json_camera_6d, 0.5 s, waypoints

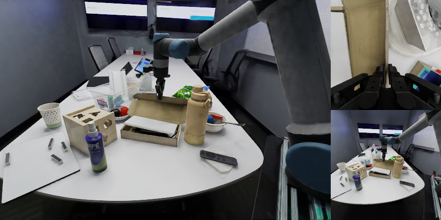R -27 -75 857, -3 90 43, 21 -42 88, 8. Camera 446, 3 -90 -43
{"arm": {"position": [-0.027, -0.075, 0.857], "rotation": [-0.977, -0.117, 0.179, 0.212, -0.416, 0.885], "gripper": 0.008}}

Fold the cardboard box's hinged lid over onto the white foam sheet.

{"arm": {"position": [-0.044, -0.095, 0.767], "rotation": [-0.977, -0.116, 0.179, 0.213, -0.512, 0.832], "gripper": 0.000}}
